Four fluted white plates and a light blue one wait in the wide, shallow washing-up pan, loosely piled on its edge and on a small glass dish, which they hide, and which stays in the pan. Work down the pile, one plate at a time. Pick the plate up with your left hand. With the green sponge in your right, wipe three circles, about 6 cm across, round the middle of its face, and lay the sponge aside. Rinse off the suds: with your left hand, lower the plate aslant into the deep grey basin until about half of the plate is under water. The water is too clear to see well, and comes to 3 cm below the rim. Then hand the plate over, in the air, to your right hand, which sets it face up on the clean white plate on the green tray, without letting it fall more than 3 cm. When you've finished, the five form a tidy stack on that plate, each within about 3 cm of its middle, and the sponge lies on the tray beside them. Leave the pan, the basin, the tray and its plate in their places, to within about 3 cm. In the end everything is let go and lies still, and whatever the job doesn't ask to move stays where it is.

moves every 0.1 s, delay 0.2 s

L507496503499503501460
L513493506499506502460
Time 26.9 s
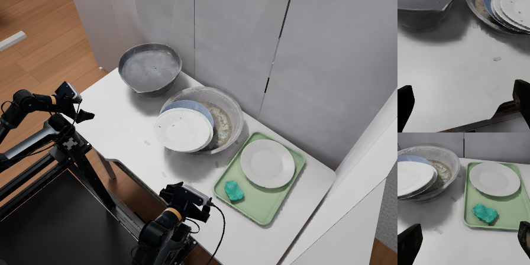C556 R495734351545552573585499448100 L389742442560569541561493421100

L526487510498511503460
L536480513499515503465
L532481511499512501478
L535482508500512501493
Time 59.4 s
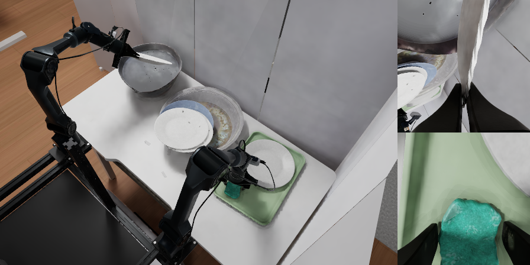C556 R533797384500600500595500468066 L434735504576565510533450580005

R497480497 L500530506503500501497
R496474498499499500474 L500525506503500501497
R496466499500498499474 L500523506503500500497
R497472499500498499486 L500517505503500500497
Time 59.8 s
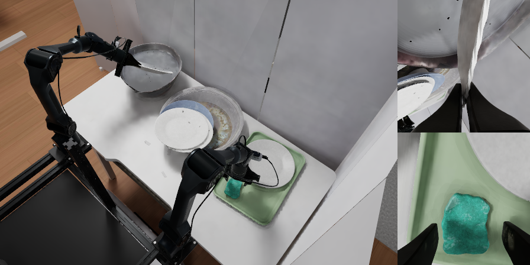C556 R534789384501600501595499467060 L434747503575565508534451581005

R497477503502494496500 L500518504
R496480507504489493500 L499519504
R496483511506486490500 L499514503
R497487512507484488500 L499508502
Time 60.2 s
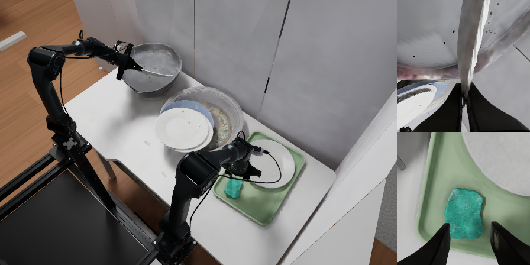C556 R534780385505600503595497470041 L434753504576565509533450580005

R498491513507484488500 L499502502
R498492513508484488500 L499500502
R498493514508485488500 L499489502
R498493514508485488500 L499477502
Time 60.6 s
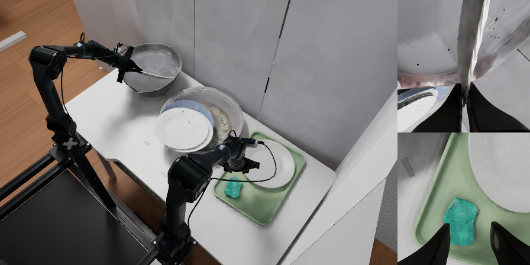C556 R534774390517597514598485486041 L434756504576565509533450580005

R497493514507485488500 L499463501
R497494513507486488500 L499453499
R497496510505489491500 L499461498
R497496510505489491500 L499461497
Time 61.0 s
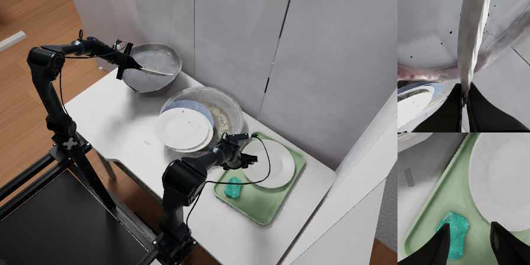C556 R534772394526593525597474497041 L434750505575565510532450580005

R497495511506488490500 L498459497
R497496509505490492500 L498465497
R496494510506489491500 L508468492504504499497
R496494512506487489500 L518470486506508497497
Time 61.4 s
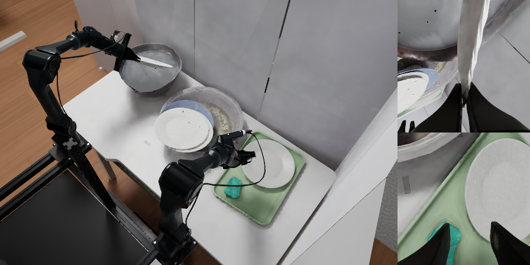C556 R534771397532588534593464506041 L434738505576564510532450580005

R496495509505490492500 L516478488505507497497
R496495509505490492500 L523480484506510496497
R495495509505490492500 L529482481507512494497
R495496509505490492500 L534482480508514493497
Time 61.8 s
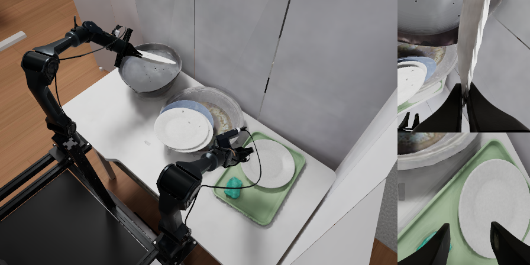C556 R534769400536583543588454513041 L438731502578563508535447577005

R495495509505490492500 L537488479508515493497
R495494509505490491500 L539494479507515494497
R494494510505490491500 L541499478507515494497
R494494510506490491500 L541502478507515494497
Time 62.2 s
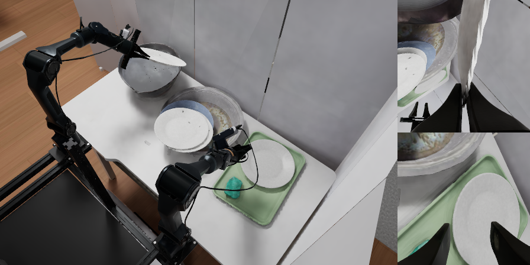C556 R534767404539576552582445519041 L449728494582557498543439567005

R494494510506490491500 L541504479507514494497
R494494510505490491500 L540505481507513494497
R495496507504492493500 L529501488506509495497
R494496507504492493500 L529502487506509495497
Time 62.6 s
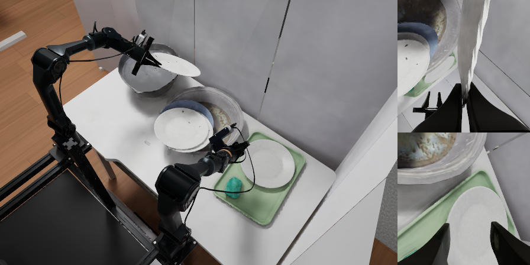C556 R533765406540570560575438523041 L460731486584553487550435557005

R494496507504492493500 L532503485506510494497
R494495508505491492500 L537506481507512493497
R495497505503493494500 L528503485505509495497
R494498505503493494500 L528503484505509495497
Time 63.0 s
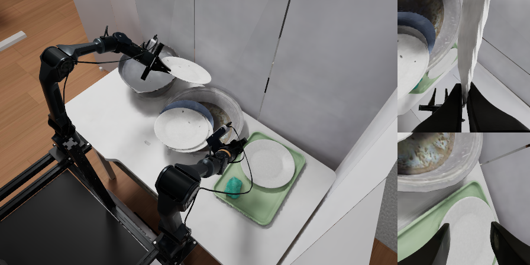C556 R532763409540562567566430526041 L471735480584549479553430548005

R494499506503492494500 L531504482506510494497
R493498507504491493500 L536507478507512493497
R495500505503493494500 L527504483505509495497
R495501505503493494500 L527504483505509494497
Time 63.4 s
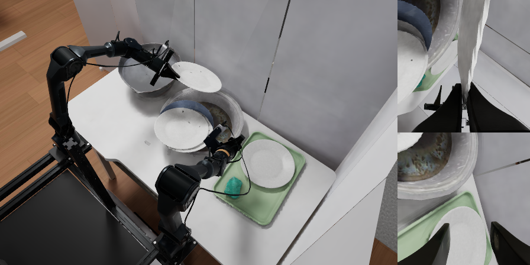C556 R531761412539557573560425528041 L479738475584547472555427541005

R495501505503493494500 L529505481506510494497
R494500506504492493500 L534507477507512492497
R495502504503494495500 L526503481505509494497
R494501504503493495500 L526503480505509494497
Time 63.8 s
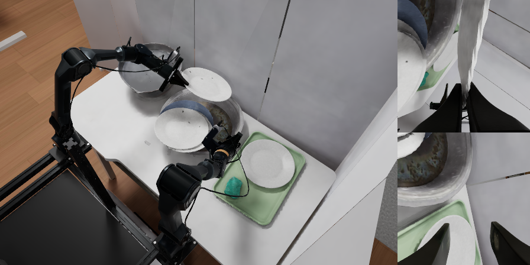C556 R530759414537550578551419528041 L488743469582544465555423532005

R494501504503492494500 L528504478505510493497
R493500505504491493500 L533507474506512492497
R494502504502494495500 L524504478505510493497
R494502503502494495500 L522503478504510493497
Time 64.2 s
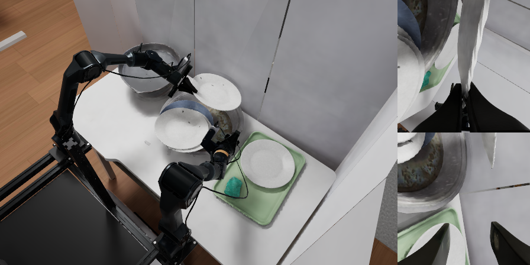C556 R529757416534544583543414528041 L497747463581542459554419523005

R494502503502495495500 L521502478504509493497
R495502503503495496500 L522501477504509493497
R495502503502495496500 L520500478504509493497
R495503501501496497500 L516498482503508494497
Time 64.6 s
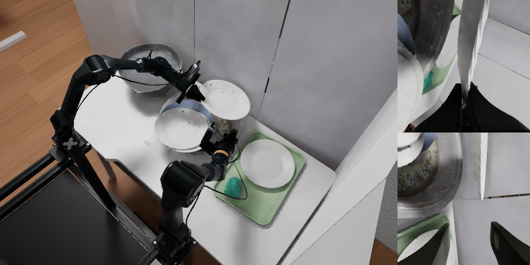C556 R528755418531538587534410527041 L505752456579539452551416515005

R495504501501496498500 L512496485503507494497
R496505500501497499500 L510495486502506495497
R497505500 L508494487502505495497
R497505500500498499500 L508493487502505495497
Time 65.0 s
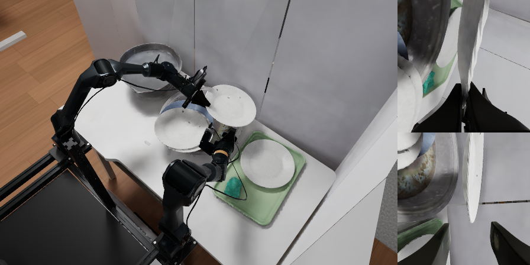C556 R527754419529535589530408526041 L509755453577538449549414511005

R497505499 L507494487502505495497
R497505499500498499500 L507493488502505496497
R497505500 L507494488502505496497
R497505499 L505492490501504496497
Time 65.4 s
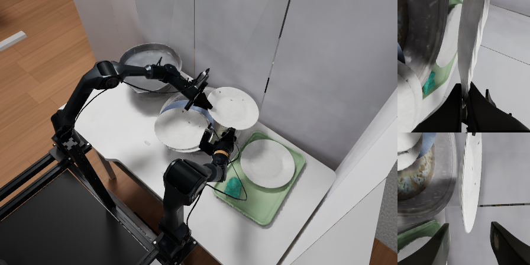C556 R527754420528533590528407525041 L511756450577537448548413508005

R497506499 L503492491501504497497
R497506499 L502491493501503497497
R497506499 L502490493501503497497
R497506499 L501490493501503497497
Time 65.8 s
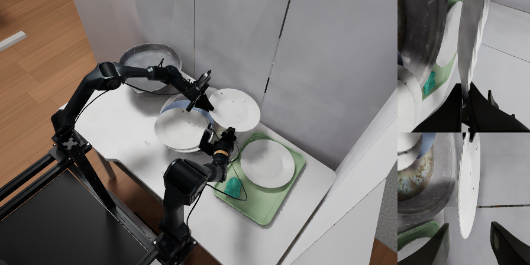C556 R526754420527532591527407525041 L512757450576537447547412508005

R498505499 L501490493501503497497
R499503499 L501492494501503497497
L501493496
L500495499
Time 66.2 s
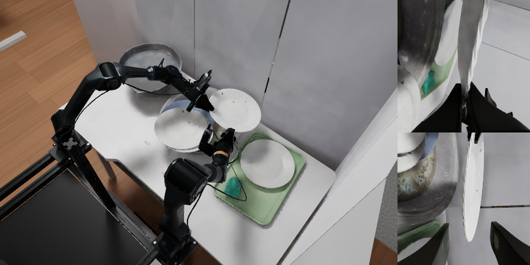C556 R526755420527533590527407526041 L512756448576536446546412506005

L500497500
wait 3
R502503509499499500500
R504505517
R505504517
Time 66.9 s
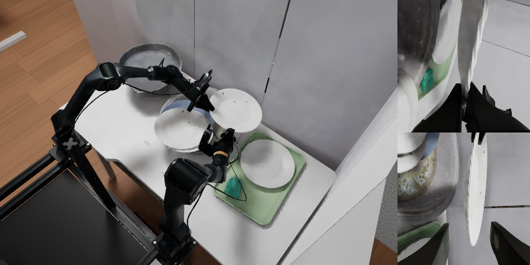C556 R526756420527533590528408526041 L512755448576535445545411505005

R505503517499499500500
R506502515
R506502515
R504501511
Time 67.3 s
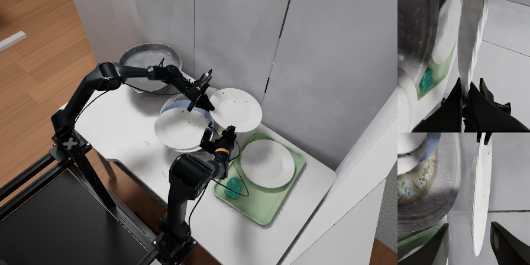C556 R527758424525534591527408528041 L512755448576535445545411505005

R504501510
R505501509
R505501510
R505501510
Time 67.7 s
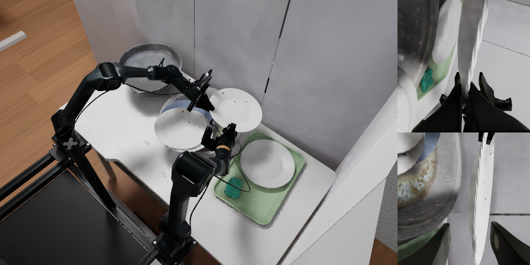C556 R528759427524535591527408528041 L512755448576535445545411505005

R505501510
R504500508500501499460
R503499505500501499460
R503498503500501500475
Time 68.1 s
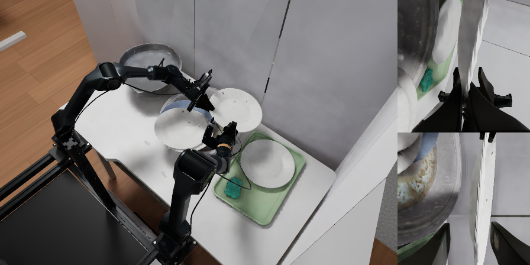C556 R528760430524535591528408528034 L512755448576535445545411505005

R502499502499501500494
R502499501
R502499501
R502499501
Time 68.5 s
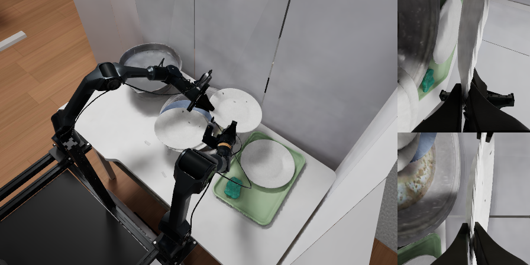C556 R529760431524534591527408528005 L512755448576535445545411505005

hold
hold
hold
hold
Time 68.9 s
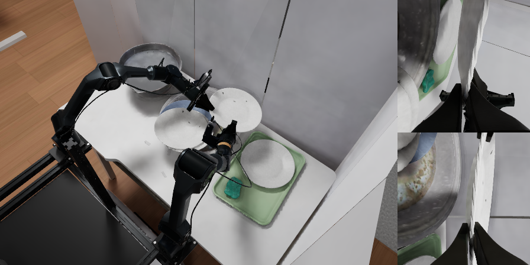C556 R529760431524535590527408528005 L512755448576535445545411505005

hold
hold
hold
L500499499499500501527
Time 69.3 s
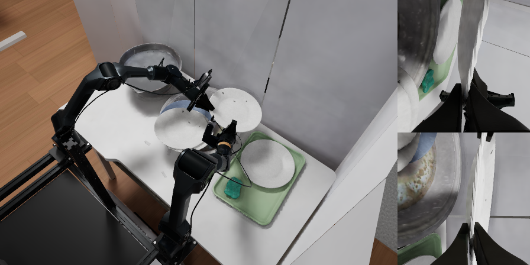C556 R529760431525535590528408529005 L512755448576535445545411505005

L500500499500500501527
L500501500500500500518
R498496502 L499506501
R498496502 L499507501
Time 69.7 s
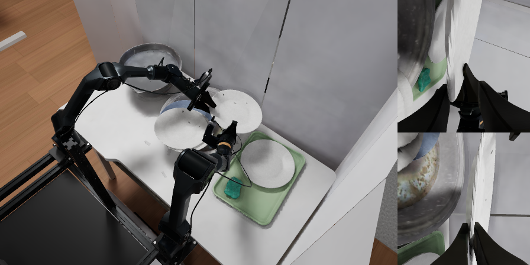C556 R529761430525538589528409530005 L513753448576534445544411507030

R499496502 L499507501
R499496502 L499507501
R499497501 L491503507
R499498501 L482499513
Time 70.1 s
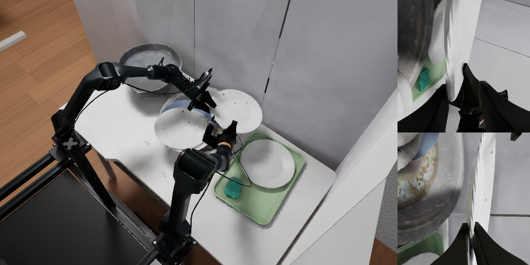C556 R529761431525537589528409530005 L513753448576534445544410506030

R502500496 L471491515504501502500
R506503491499501499496 L465484518508501503500
R507503490 L470485513508502502500
R511505483497502499496 L470485504513504504500
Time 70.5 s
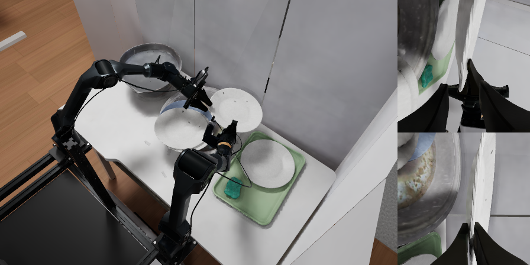C556 R530760430525535590528408528005 L507751450576535445545411505030

R515505476497503498496 L468486496517505506500
R520506468496504497496 L466485491520505507500
R523505465496505496496 L468484489521505507500
R517501474497503497496 L478491493516503505500
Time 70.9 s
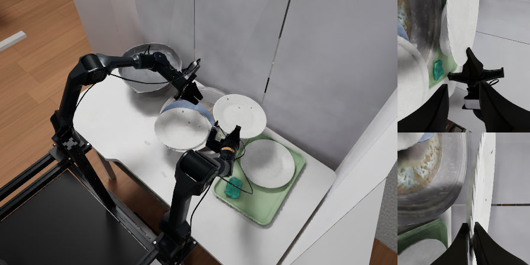C556 R534763424528539588528409531005 L497744451572544447547412490030

R517501474497503497496 L480493493516502505500
R518502471497504496496 L478493493518502506500
R514502476498503497496 L482494495515501505500
R516504473497504497496 L481491495516501504500
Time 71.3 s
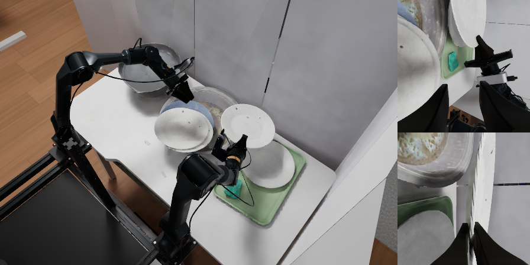C556 R540765414534541585527410533005 L489738447566557451549418470030

R518504470497504497496 L479490494518501505500
R515502475497503497496 L483494496515501504500
R515503473497503497496 L481492496516501504500
R517505470496504496496 L478491495518502504500
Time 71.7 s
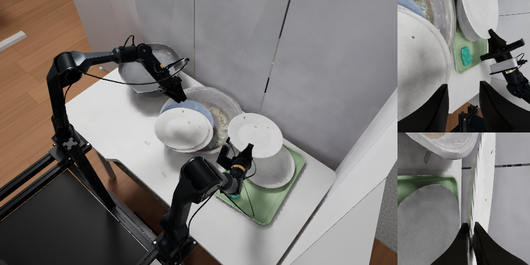C556 R546767405539543581527410535005 L482733443562567459550426454030

R514503475497503497496 L482493496515501503500
R514506475497503497496 L480490495516502503500
R513508476497503498496 L478490495517502503500
R510508480497502498496 L481493496514501503500
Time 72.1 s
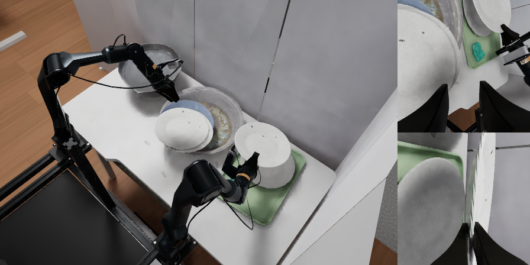C556 R551768396544545578526411537005 L475729440558575468549437440030

R506510485497502500496 L482494497513501503500
R503511490 L484496498512501503500
R502510492 L486496498511501503500
R501509493498500500496 L488496499510500502500
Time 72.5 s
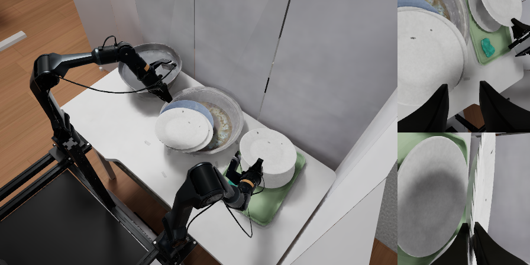C556 R555770390547545576525411538005 L469725437556580478547447429030

R501507494 L491498500508499501500
R500509496 L492498501507499501500
R499510497 L493498502506499501500
R498512498 L493498502506499501500
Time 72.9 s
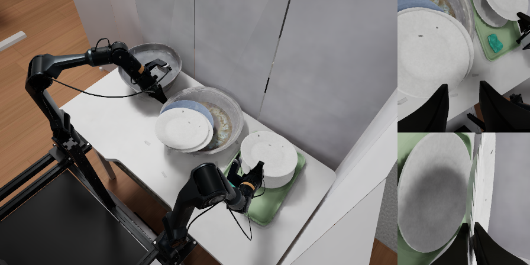C556 R556772388548546575524411539005 L465723435554583484546456423030

R499511498 L493498502506499501500
R500510498 L495499502505499501500
R500507498 L497500503504499500500
R500504498 L499501504503499500500
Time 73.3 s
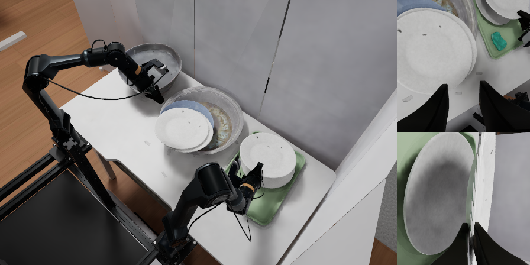C556 R556774389547546576524411540005 L463721434553584488545460420030

R500503498 L500501505
R500503498 L501502505
R500503498 L501502505
R500502498 L501501504
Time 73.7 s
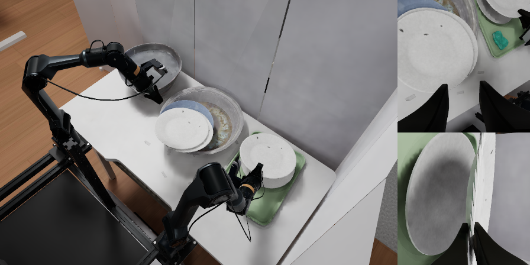C556 R556775389547546575524411540005 L462721434553584489545461420030

L501500503
L502500501
L502499501
hold
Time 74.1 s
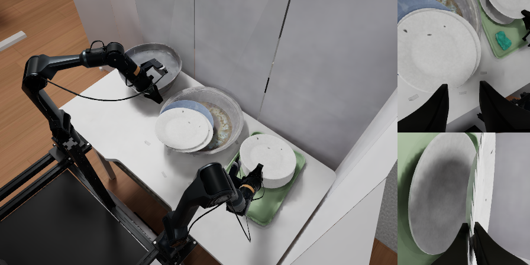C556 R556776388547547575524411540005 L462722435552585490546463419030

hold
hold
R502506499 L500502499499498499490
R504511499499501501496 L499505498498496498490
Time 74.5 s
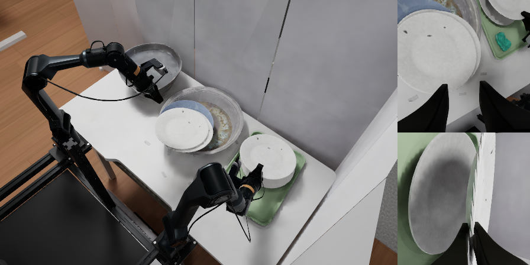C556 R556776388547547575524411540005 L462722435553584491546462419030

R505513499 L498509497497493496495
R506511500 L498511496496492495500
R506509501 L497513496495490494500
R506507502 L497514495494488493500
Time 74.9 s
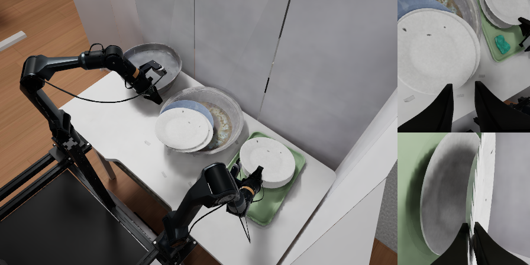C556 R556781387546549574528413541005 L461724434556582492550459424021

R505503502 L496516495494487492500
R505499502 L496516496494487492500
R505497502501499498518 L496516497494487492500
R504496502501499498518 L496516497493488491500
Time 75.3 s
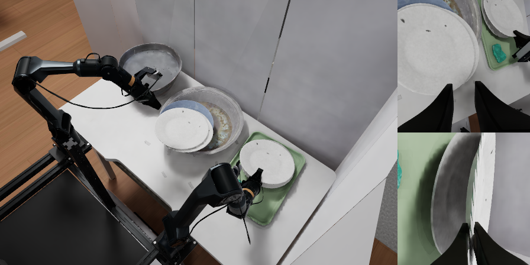C556 R556783387546549574528413541005 L460729433562578494555451433021

R503497502500499498513 L496516498493488491500
R502499502 L495517498493488491500
R497500495 L495517499493489491500
R492501489 L494517500492489491500
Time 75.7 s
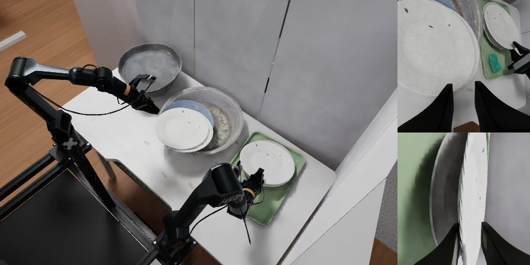C556 R557782387547548574527412539022 L458736432569572498560442445021

R487497481499500500540 L494517501492489491500
R482492476499500501540 L493517501491490490500
R481487479498505505540 L493517502491490490500
R481485484497509510522 L492517503491491490500
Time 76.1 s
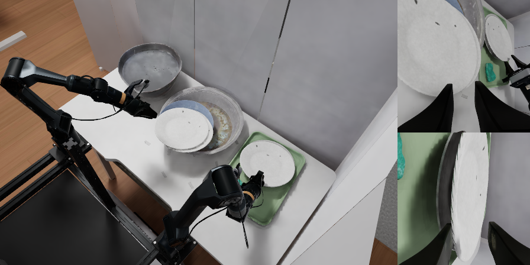C556 R556782383548548574526412539046 L455742432575566502561432459021

R483492489496514515509 L492516505490491490500
R486500492495517518500 L492516507489491490500
R488506495495519520500 L491516508488491491500
R489509496495520520500 L491516508488492491500
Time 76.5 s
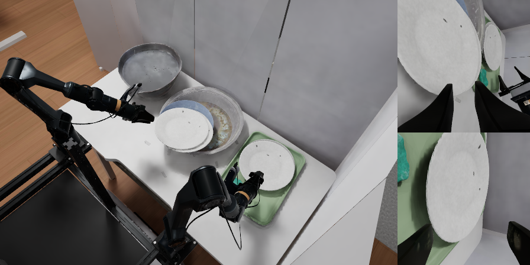C556 R551776379551552569536415538077 L452749432581558503557422473021

R489510496495520520500 L490517509489493492500
R490508497495519519500 L490518510489493492500
R491506498495519518500 L491518510489494493500
R491505498495519518500 L491518509488494493500
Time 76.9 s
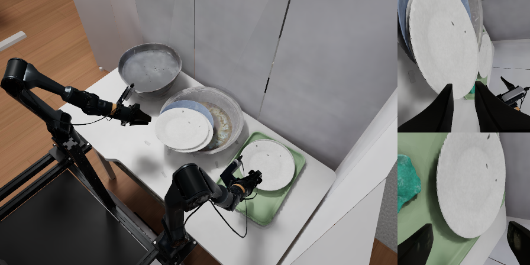C556 R548777379552565555559426533077 L448754435587550504550414489021

R489505498495519519500 L494517509489495494500
R488504498495519519500 L496517508490496494500
R487504498495519519500 L501516507492497496500
R487503498495519519500 L504515506494497497500
